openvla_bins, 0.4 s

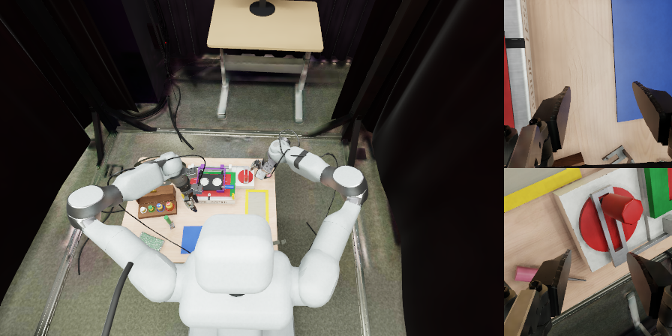R 18 21 1422, -35 27 89, -85 -49 -18, 49. L -274 188 1328, 19 69 70, 3 71 -70, 51. Camera 1366, 2 -51 -86

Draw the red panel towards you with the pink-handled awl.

139 125 136 148 122 94 127 152 168 120 134 136 125 127
